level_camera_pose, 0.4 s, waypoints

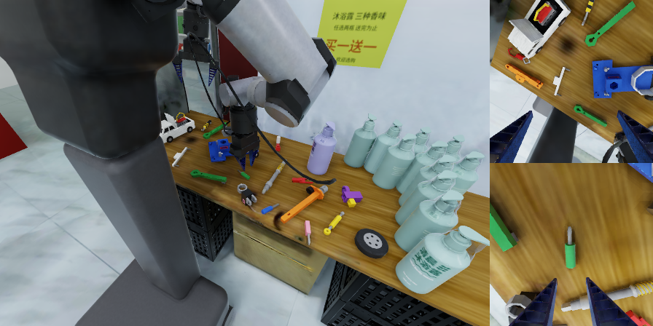R 15 522 607, 1 100 -1, 72 0 69, 37. L -191 292 844, -14 99 -5, 98 14 11, 103. Camera 585, 1 64 77, 100 -1 0
R504630402501600499572500569037 L452573461486599495598514511103

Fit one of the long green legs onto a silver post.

R503642401501600499572500569037
